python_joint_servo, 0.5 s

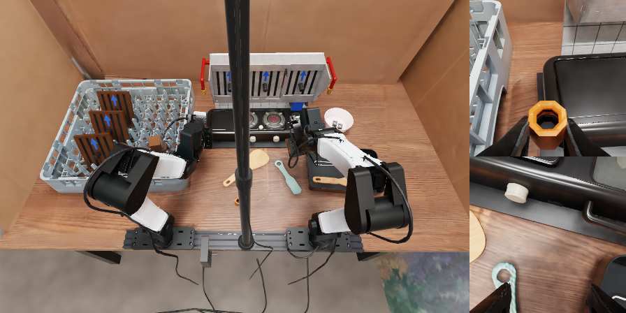R joints 9 77 44 -30 0 -7, 313 -202 108, 48 6 -87, 26 -96 7, 48. L joints -23 86 26 37 -16 -6, 380 142 131, 91 -9 -40, -10 -100 1, 22. Camera -196 12 880, 52 1 -86, 1 -100 -1
right.servo_j([0.160, 1.348, 0.760, -0.520, -0.006, -0.122])
right.gripper.move(0.048)
left.servo_j([-0.408, 1.502, 0.447, 0.640, -0.281, -0.102])
left.gripper.move(0.022)

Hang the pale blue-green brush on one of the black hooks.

right.servo_j([0.241, 1.472, 0.929, -0.793, 0.009, -0.158])
right.gripper.move(0.047)
left.servo_j([-0.242, 1.543, 0.705, 0.448, 0.093, 0.062])
left.gripper.move(0.007)
